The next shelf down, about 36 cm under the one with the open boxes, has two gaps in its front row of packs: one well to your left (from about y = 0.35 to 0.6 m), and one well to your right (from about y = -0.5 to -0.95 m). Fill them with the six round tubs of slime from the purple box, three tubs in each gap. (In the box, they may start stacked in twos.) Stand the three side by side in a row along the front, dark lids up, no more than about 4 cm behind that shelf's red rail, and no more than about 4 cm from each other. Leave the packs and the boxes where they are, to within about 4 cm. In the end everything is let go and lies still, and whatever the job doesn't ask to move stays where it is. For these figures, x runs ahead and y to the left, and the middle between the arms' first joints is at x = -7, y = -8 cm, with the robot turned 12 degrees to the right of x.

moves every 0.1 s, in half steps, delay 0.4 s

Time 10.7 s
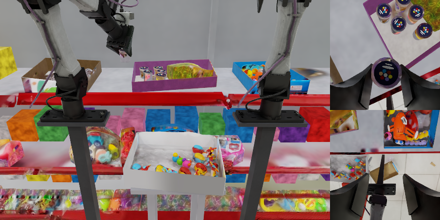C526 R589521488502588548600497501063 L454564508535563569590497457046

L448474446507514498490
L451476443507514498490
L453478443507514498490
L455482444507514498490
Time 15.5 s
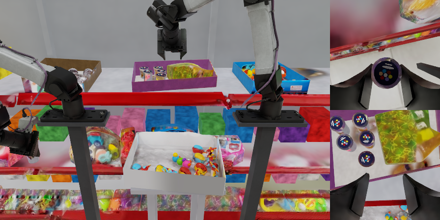C526 R502569506508560580600493496063 L358660461518566573597499477046

R469500516513506503500 L503522541513498493490
R472498516512506501500 L503518538513498493490
R476496514510506503500 L504514534512500494490
R479494514510506503500 L505512532512500494490
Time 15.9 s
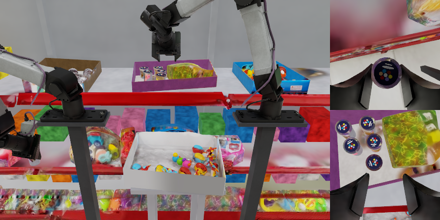C526 R497572507508556582600494494063 L356666466516566573598499479046

R480496512510506503500 L508512532512502494490
R480496512509506502500 L506512531512502494490
R479498511509506502500 L508512529512502494490
R483496509509506502500 L509506527512500494490
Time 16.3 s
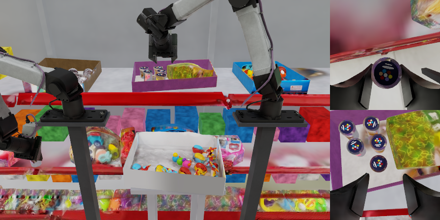C526 R494573508509555583600494494063 L355670468516566574598499480046

R488494509507506501500 L511502524512502494490
R491492508507506501500 L511498521512502494490
R493492509507504501500 L512498520512502494490
R494494508508504499500 L512498520512502494490
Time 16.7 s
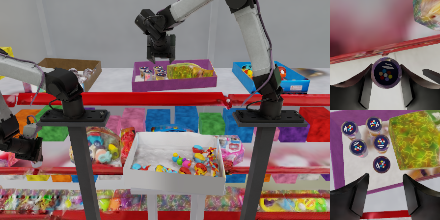C526 R493574509508554583600494494063 L354672470515566574598499480046

R495494506508504499500 L512498520512502494490
R495494506506504499500 L512498517511502493490
R496494505 L507496513509502495490
R499494504 L504496508505500497490
